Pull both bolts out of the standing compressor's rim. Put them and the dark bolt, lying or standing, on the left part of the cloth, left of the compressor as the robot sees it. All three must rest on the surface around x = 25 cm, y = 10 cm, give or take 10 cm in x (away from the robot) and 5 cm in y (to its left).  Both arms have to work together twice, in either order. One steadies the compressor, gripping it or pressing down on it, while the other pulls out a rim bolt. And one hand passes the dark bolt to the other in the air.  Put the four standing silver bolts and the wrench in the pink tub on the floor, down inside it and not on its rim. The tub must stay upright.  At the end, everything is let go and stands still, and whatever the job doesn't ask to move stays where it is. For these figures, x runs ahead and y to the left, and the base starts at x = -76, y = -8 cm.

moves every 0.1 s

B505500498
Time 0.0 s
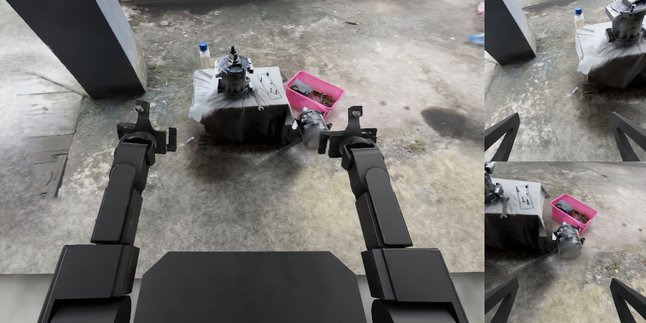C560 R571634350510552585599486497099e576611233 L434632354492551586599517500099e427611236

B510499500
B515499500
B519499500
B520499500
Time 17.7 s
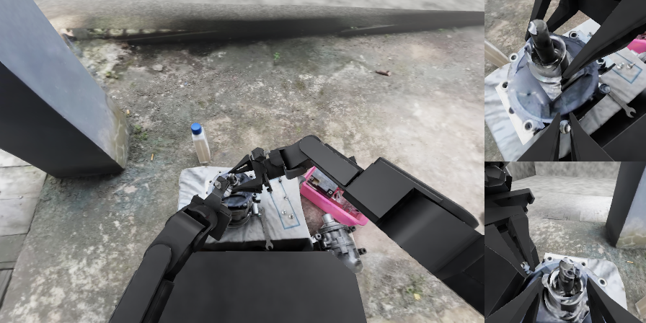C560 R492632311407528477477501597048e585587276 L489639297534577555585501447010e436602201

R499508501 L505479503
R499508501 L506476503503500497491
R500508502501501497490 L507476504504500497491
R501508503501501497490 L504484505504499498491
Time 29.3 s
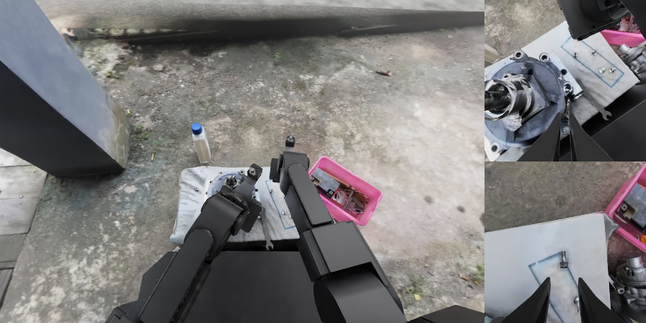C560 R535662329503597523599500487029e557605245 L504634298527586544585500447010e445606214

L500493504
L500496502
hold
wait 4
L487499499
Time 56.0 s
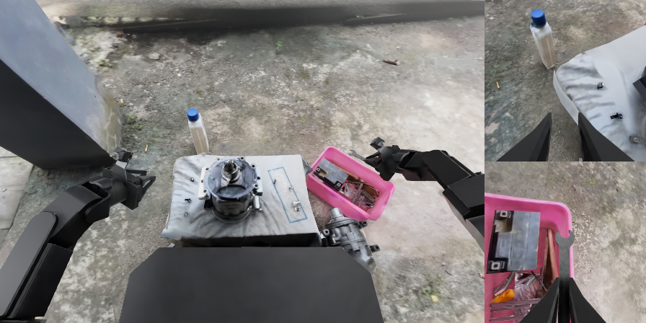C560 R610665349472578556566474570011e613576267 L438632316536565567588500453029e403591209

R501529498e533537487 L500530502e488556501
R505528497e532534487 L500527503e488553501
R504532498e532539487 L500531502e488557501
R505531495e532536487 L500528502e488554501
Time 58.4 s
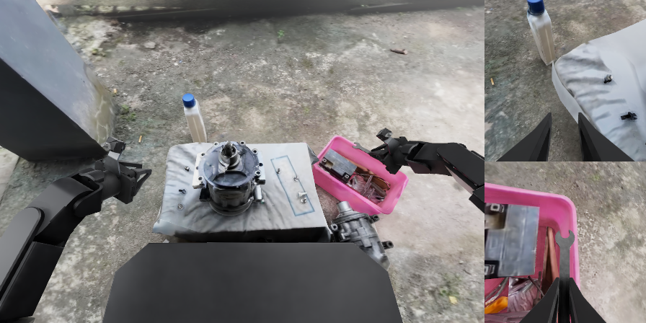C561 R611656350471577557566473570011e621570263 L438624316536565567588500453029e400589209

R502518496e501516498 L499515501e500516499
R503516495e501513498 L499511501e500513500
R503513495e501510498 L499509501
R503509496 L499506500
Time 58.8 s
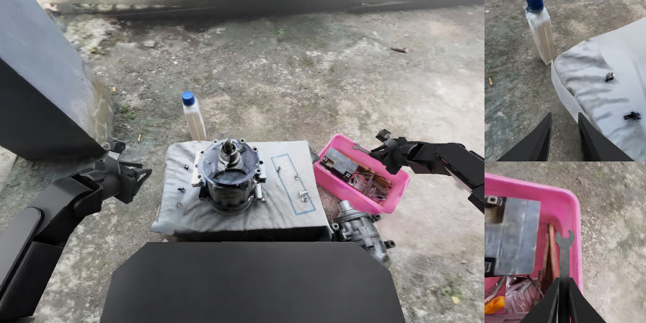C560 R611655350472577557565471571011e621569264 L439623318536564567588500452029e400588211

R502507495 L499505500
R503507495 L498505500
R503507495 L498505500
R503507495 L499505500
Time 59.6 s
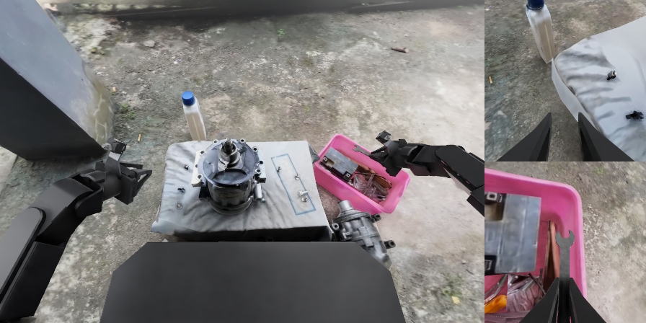C560 R612657349473578557566473570011e620570264 L439624318536565567588500453029e401588211

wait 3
R499509502499498500490
R497516504499497499490
R497524507499498498490
R497525509500497499490
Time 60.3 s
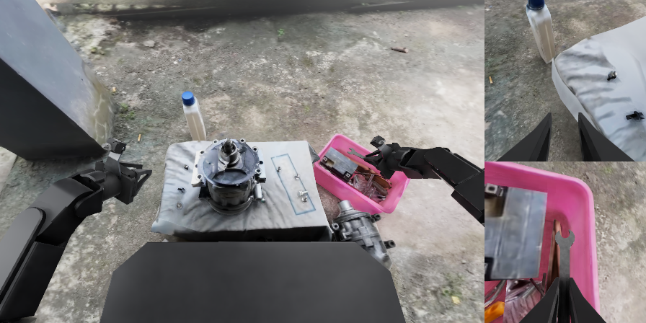C560 R610664349469577556563473572011e615571270 L439624318536565567588500453029e401588211

R502523504
R508519500498502497490
R510510498499501497490
R511503499498501497490
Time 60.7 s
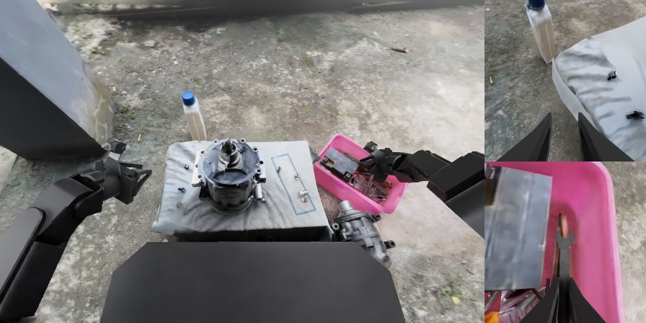C560 R610671349470578555564474572011e606572279 L439624318536565567588500453029e401588211

R505497503
R502495506
R501495507501499499514
R500495506501499500511
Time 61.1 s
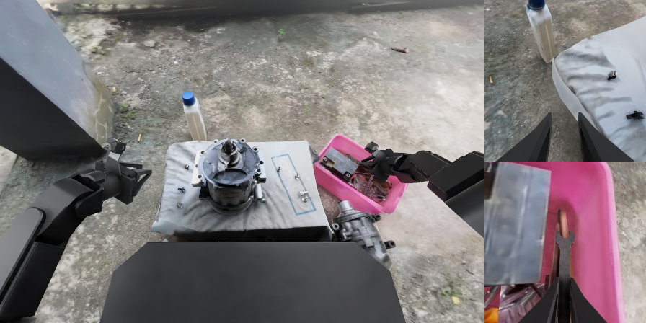C560 R610670349471579554564474572016e606572279 L439624318536565567588500453029e401588211

R501496506501499499509
R501500502
R500502499
hold
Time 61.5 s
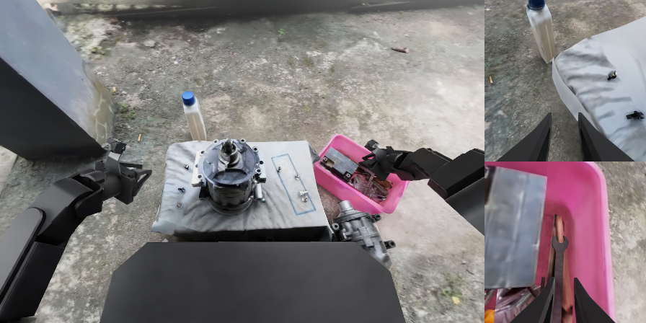C560 R610669350471578555563473572020e606571280 L439624318536565567588500453029e401588211

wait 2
R501502499
hold
R502502498
R502502498
hold
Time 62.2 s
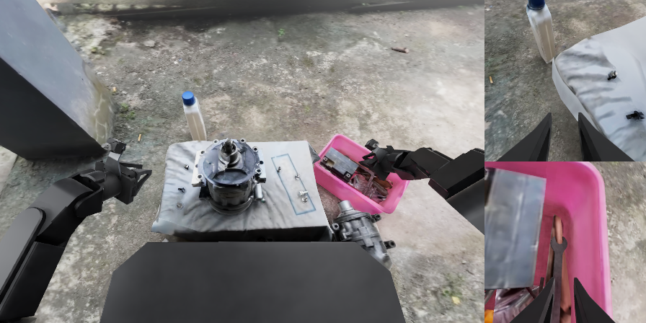C560 R611669350471578555563473573020e607571279 L439624318536565567588500453029e401588211

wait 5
R499502500
R499492499
R498482499
R490468495502498502500
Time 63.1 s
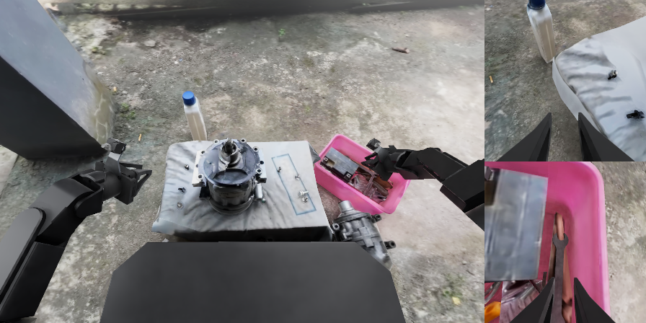C560 R612666348473581553564474572020e613571271 L439624318536565567588500453029e401588211

R480461494501499502500
R461461488501497503500
R449464482500496504500
R444467475498496504505
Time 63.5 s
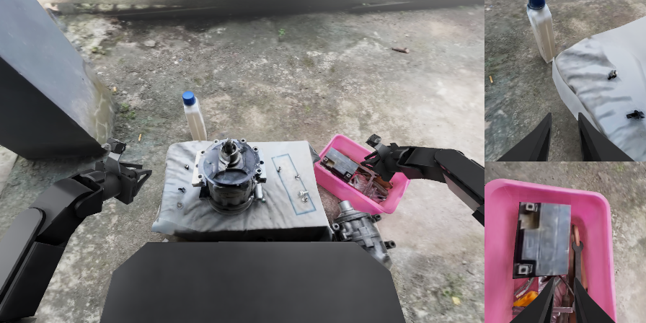C560 R600654340473583548566480573021e624572254 L439624318536565567588500453029e401588211

R446468473498497503505
R448467473498498502500
R449468472497498502500
R447468471498498503500
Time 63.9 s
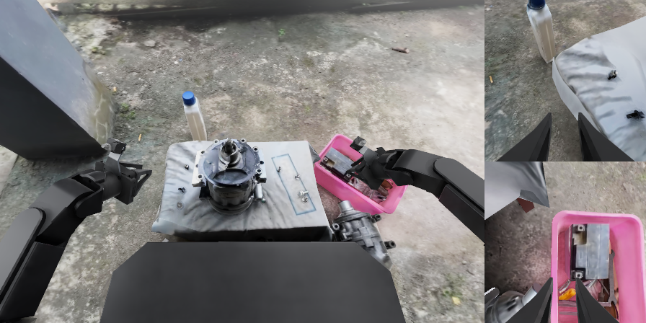C560 R582644327472587541567486573024e626574242 L439624318536565567588500453029e401588211

R449468471498498503500
R448469469497498503500
R448469470497499503500e489517484
R444469470497499504500e484521486
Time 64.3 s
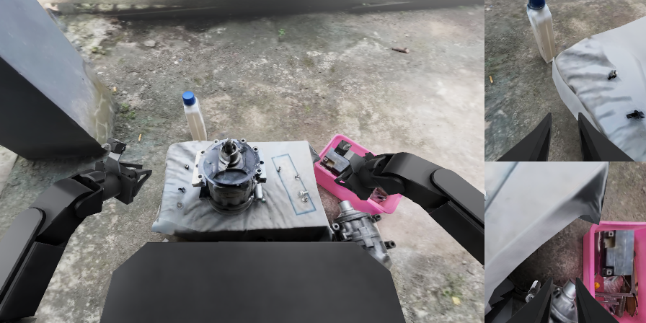C560 R565633314474590534567492573024e624578236 L439624318536565567588500453029e401588211

R442470469497499506500
R447470471498498505500
R452473471497499504500
R460480476497498503500
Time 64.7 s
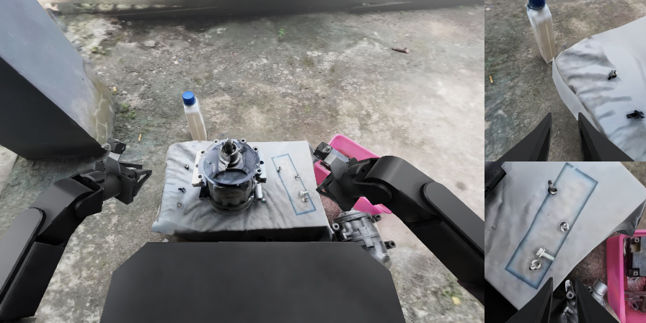C560 R548623304471591529569499573024e618584233 L439624318536565567588500453029e401588211

R468486482499498503500
R484494492
R490498495e500501503
R496501498e503499503
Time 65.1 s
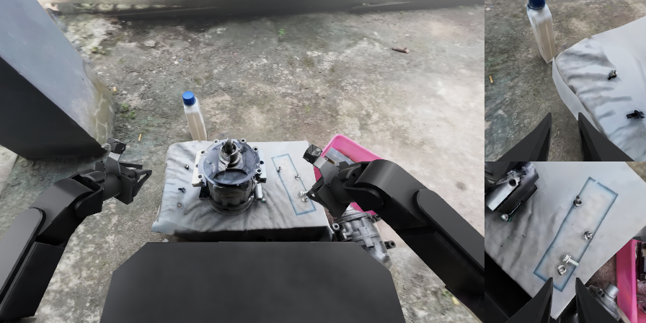C560 R542621300470591528568501573024e615587234 L439624318536565567588500453029e401588211

hold
R500499502
R500499502
R500499502
R500499502
hold
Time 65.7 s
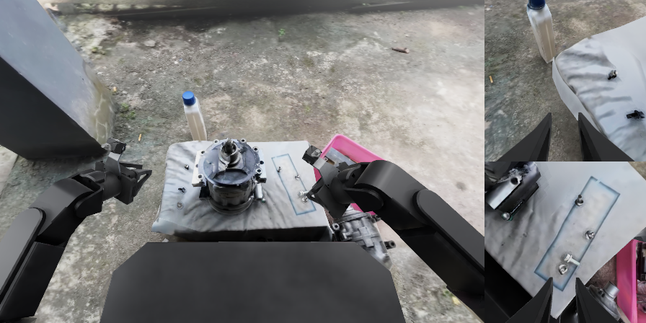C560 R542620300470591528568500573024e615587234 L439624318536565567588500453029e401588211

hold
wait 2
R499508500
R498514501
R499522500
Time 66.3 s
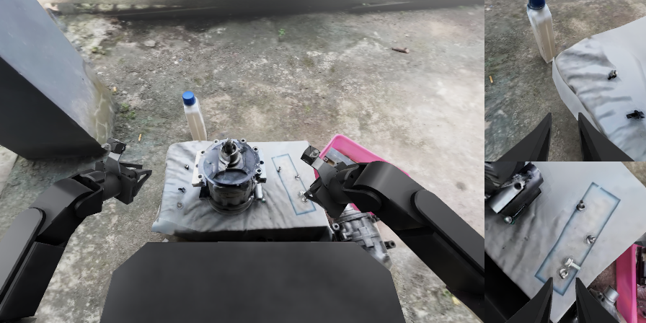C560 R541621301468590530567499574024e615587234 L439624318536565567588500453029e401588211

R500529499
R500527498497501499500e499502501
R500524495496501500500e500501500
R502517496497500499500
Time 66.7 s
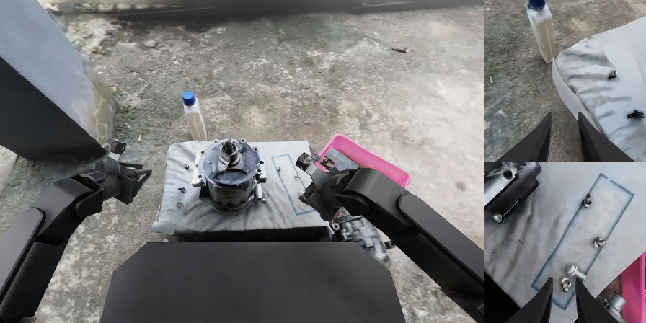C560 R540627301467590529567500574024e614587235 L439624318536565567588500453029e401588211

R505511498
R504508498
R504508498
R503508498
R503508498
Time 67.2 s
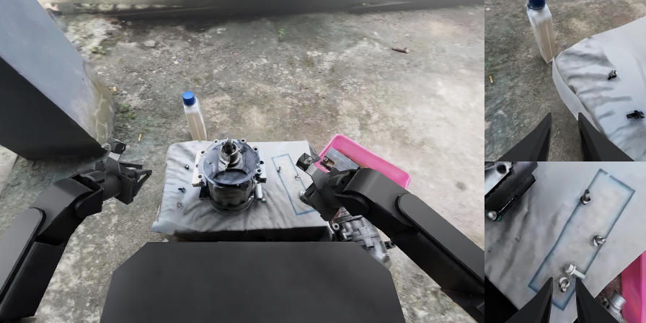C560 R540628301468590529567500574024e615587235 L439624318536565567588500453029e401588211

R503506498499501499476
R502504499499500499476
R501504499499500500489
R500503499
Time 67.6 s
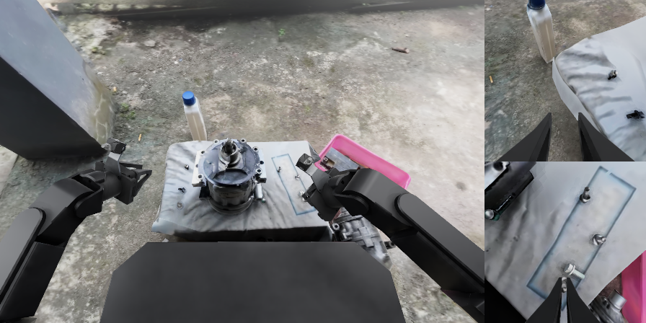C560 R540629301468590528567500574005e615587235 L439624318536565567588500453029e401588211

R501504499
R501503499
R501503499
R501503499
R501503499
R501503499
R501503499
R501503499
R501503499
R501503500
R501503500
R501503500
R501503500
R501503500
R501503500
R502495500
R503488501
R512484506
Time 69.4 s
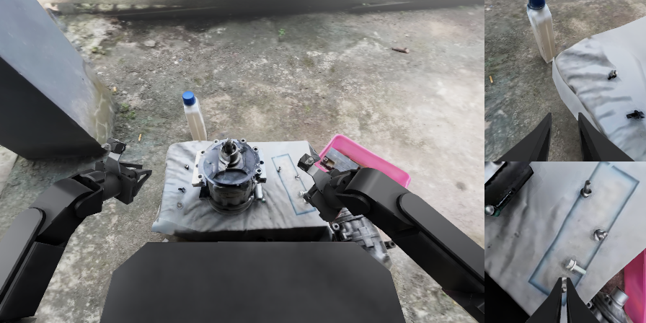C560 R542629300468592525568503574004e616586234 L439624318536565567588500453029e401588211

R519479512503499500496
R536485522504500499496
R543491528505499500496
R555503532504501498496
